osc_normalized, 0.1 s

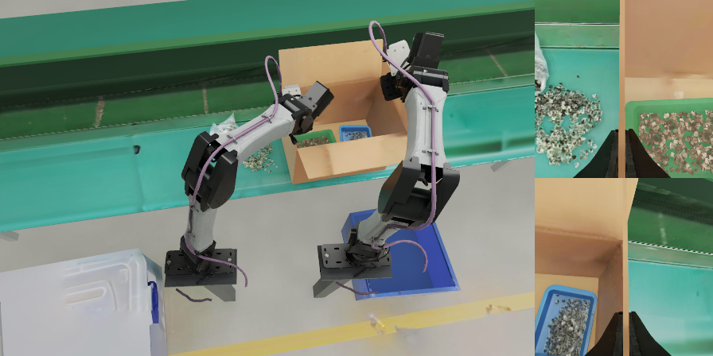R 413 -344 300, 70 -17 -69, 10 -94 33, 3. L 380 -48 190, 64 9 -76, 13 -99 -1, 3. Camera -197 33 920, 46 -1 -89, -4 -100 -1

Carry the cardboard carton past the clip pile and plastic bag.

[0.000, -0.001, -0.004, 0.000, 0.000, 0.000, 1.00, 0.000, 0.000, 0.000, 0.000, 0.000, 0.000, 1.00]
